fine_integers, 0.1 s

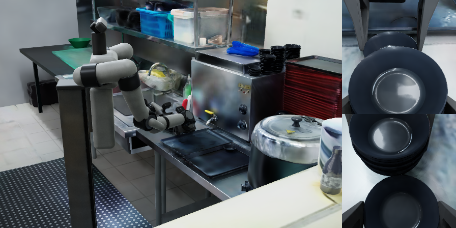R 375 267 24, -28 71 -65, 93 37 1, 63. L 339 331 22, 36 -87 -35, -92 -38 1, 62. Camera 66 -1683 844, 13 93 -34, 99 -13 0
37480,26652,2426,-13200,-19548,-6169,6332,33895,33091,2235,17963,-11967,12441,6234

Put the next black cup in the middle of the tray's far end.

37467,26402,2894,-13200,-19530,-6140,5815,33897,33114,2236,17968,-11962,12444,5732
